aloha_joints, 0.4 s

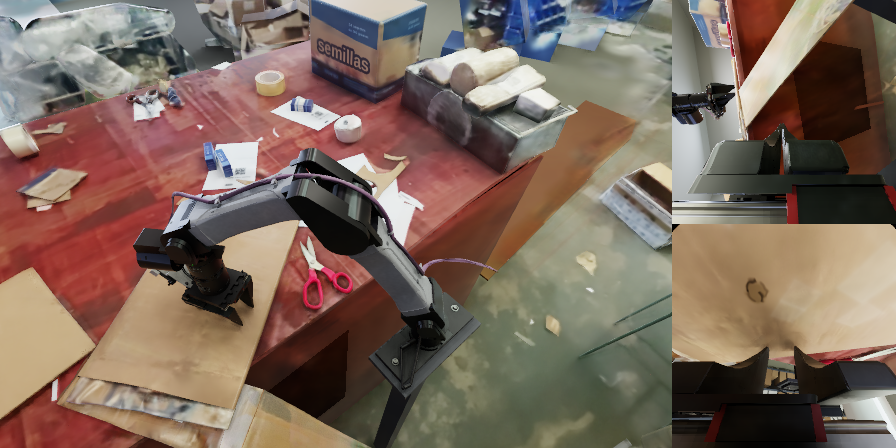R joints 44 123 95 -63 1 14, 265 -69 31, 0 -1 -100, 49 -87 1, 40. L joints -138 119 25 20 -67 4, -39 84 -45, 54 -76 -37, -38 17 -91, 0. Camera -132 6 697, 51 -42 -75, -63 -77 0
[-2.416, 2.082, 0.435, 0.347, -1.176, 0.075, 0.00, 0.763, 2.141, 1.661, -1.095, 0.015, 0.252, 0.46]

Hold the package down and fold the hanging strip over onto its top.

[-2.368, 2.436, 0.502, 0.825, -1.230, 0.650, 0.00, 0.771, 2.167, 1.635, -1.058, 0.002, 0.259, 0.46]
